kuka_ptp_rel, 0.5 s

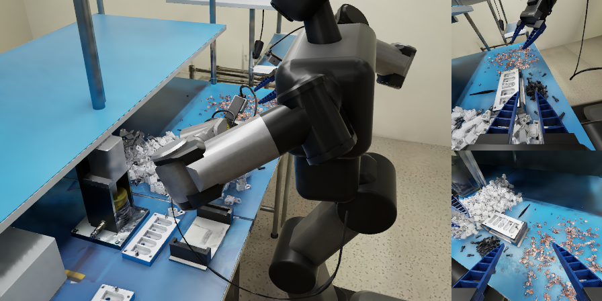R joints 47 -38 -47 -124 74 -59 34, 242 -410 134, 74 33 -59, 40 -92 -2, 102. L joints -63 41 -77 -111 -96 -18 -53, 249 -176 113, -9 -90 -42, -98 16 -13, 35. Camera -49 917 755, 26 -81 -54, -95 -30 0

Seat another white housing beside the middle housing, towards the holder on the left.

L: PTP_REL {A1 34.71, A2 13.06, A3 12.27, A4 -22.94, A5 -39.53, A6 -3.65, A7 -19.96}
L: GRIP(33.8)
